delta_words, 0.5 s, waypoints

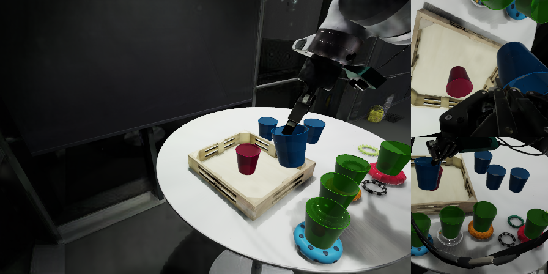R 195 239 448, -35 93 -9, -42 -24 -87, 6. Camera 448, -2 49 87, 100 4 0

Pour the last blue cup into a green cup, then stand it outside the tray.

R right 82 up 12 near 59 tipnear 2 cw 16 tipright 7 close 6
